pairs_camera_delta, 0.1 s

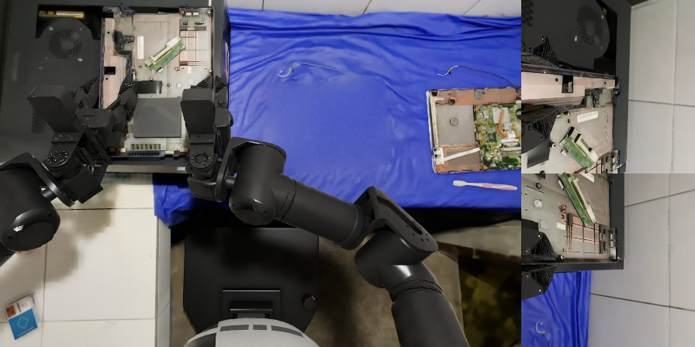R -102 -202 644, -3 -82 57, 100 -2 3, 5. L -316 -200 637, -2 -82 57, 100 -1 2, 50. Camera 843, 3 -8 -100

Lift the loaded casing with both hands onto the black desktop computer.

R: position x=-3 y=+1 z=+3 rotation rx=-0.1 ry=+0.1 rz=-0.3 grip=-5 | L: position x=-3 y=+1 z=+5 rotation rx=-0.1 ry=-0.1 rz=-0.1 grip=-41
